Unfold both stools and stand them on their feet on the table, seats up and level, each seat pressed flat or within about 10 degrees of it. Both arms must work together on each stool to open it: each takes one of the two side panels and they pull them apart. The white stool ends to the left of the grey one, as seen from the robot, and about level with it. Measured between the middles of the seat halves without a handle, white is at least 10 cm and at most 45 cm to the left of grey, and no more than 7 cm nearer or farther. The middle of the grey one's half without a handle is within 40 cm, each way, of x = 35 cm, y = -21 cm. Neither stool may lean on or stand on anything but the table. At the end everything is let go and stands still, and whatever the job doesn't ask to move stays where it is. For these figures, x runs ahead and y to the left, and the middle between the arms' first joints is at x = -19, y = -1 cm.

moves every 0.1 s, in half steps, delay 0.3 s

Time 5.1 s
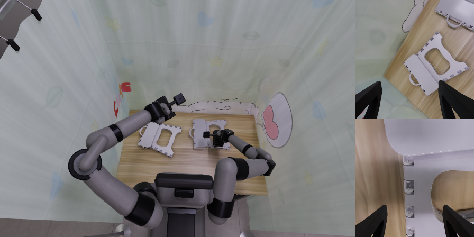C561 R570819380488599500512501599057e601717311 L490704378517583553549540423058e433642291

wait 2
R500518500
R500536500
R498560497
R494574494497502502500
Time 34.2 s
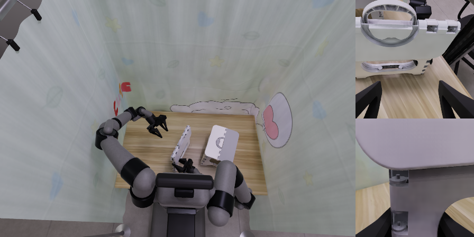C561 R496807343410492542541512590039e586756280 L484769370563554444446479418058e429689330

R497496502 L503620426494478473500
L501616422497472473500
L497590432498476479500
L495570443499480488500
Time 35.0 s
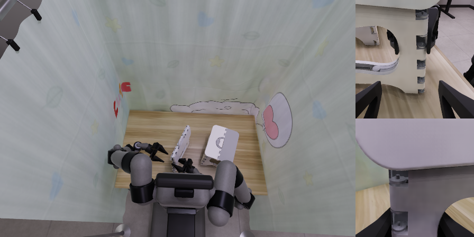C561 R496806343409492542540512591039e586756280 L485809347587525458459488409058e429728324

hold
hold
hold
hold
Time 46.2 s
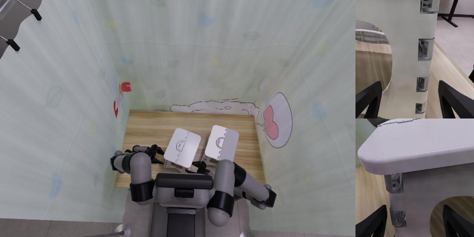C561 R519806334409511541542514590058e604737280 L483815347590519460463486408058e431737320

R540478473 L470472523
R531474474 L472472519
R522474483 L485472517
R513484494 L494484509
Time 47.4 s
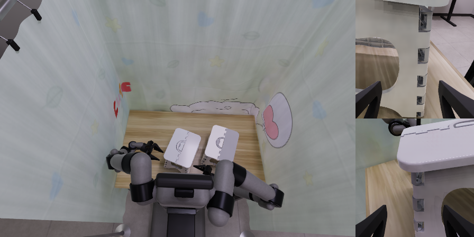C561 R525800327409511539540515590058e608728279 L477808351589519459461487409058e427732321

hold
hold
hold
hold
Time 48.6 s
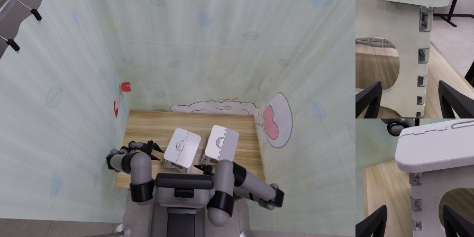C561 R526800327409511540541514590058e608728279 L477808351590519460462487409058e427732321

done
